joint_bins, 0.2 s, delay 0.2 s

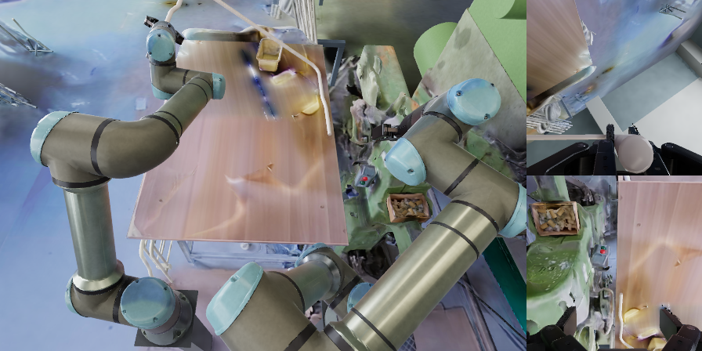R joints 44 -127 111 -96 -70 -42, 374 -337 462, 48 1 -88, 0 100 1, 88. L joints 80 -60 80 -177 -68 28, 876 360 445, 91 23 -36, 1 83 56, 18. Camera -167 2 1084, 56 0 -83, 3 -100 2

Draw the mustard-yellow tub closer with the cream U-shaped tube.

128 128 128 128 128 128 255 128 133 119 131 128 128 0
